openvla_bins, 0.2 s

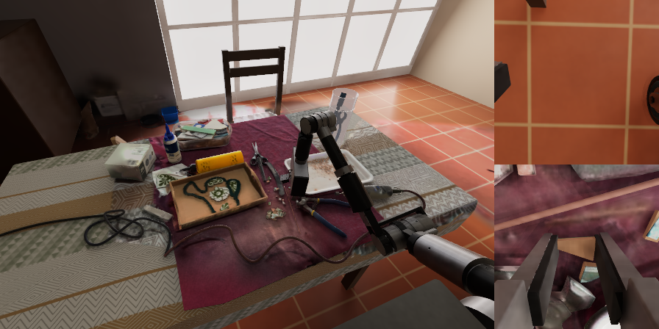R 169 110 851, 0 75 66, 13 -66 74, 19. L -455 818 644, -13 49 86, 94 -22 27, 82. Base. Head -21 41. Camera 656, 0 -75 -66

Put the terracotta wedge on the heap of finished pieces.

127 127 126 127 128 128 40 128 128 128 128 128 128 255 128 128 128 128 128
